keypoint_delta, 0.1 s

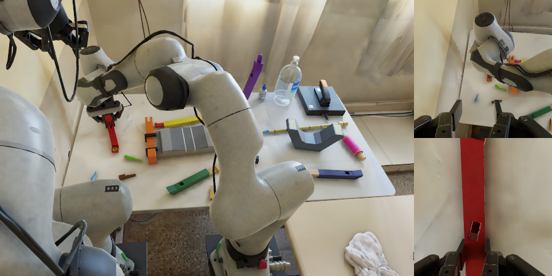R -348 906 876, 0 100 0, -93 0 -37, 26. L -299 391 597, -9 90 42, 98 0 21, 48. Camera 922, 5 74 67, 100 -7 0

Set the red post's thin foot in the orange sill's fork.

R501492501476500490525500509 L500500500504500501496500499
